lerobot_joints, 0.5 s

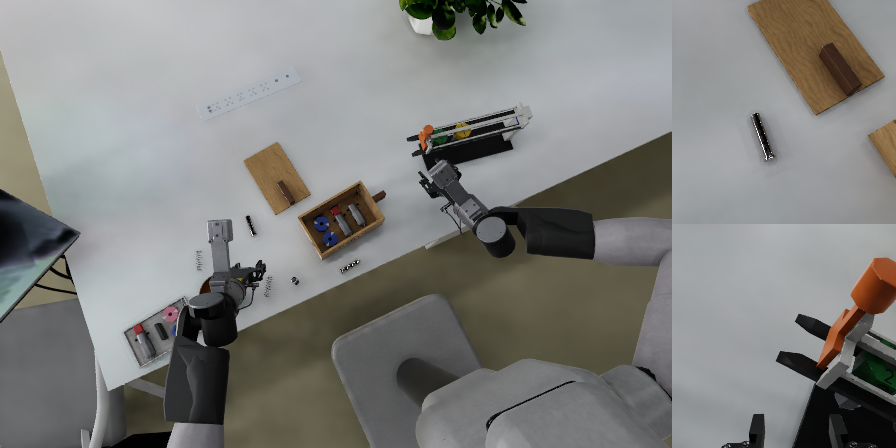R joints 51 56 -86 -110 74 17 -52, 513 -191 115, 83 1 -55, 20 -94 28, 42. L joints -63 71 79 -97 -89 49 5, 478 306 117, 39 -23 -89, -37 -93 8, 45. Camera 283 172 1120, 20 -9 -98, -41 -91 0
{"right_j1.pos": 50.9, "right_j2.pos": 55.8, "right_j3.pos": -86.3, "right_j4.pos": -110.1, "right_j5.pos": 73.6, "right_j6.pos": 16.7, "right_j7.pos": -52.0, "right_grip.pos": 60, "left_j1.pos": -63.3, "left_j2.pos": 70.5, "left_j3.pos": 79.2, "left_j4.pos": -97.4, "left_j5.pos": -89.2, "left_j6.pos": 48.8, "left_j7.pos": 5.3, "left_grip.pos": 64}

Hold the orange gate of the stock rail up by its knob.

{"right_j1.pos": 44.6, "right_j2.pos": 54.1, "right_j3.pos": -87.1, "right_j4.pos": -107.5, "right_j5.pos": 67.9, "right_j6.pos": 3.3, "right_j7.pos": -58.0, "right_grip.pos": 62, "left_j1.pos": -65.6, "left_j2.pos": 63.9, "left_j3.pos": 78.6, "left_j4.pos": -98.2, "left_j5.pos": -88.6, "left_j6.pos": 51.3, "left_j7.pos": 5.6, "left_grip.pos": 65}
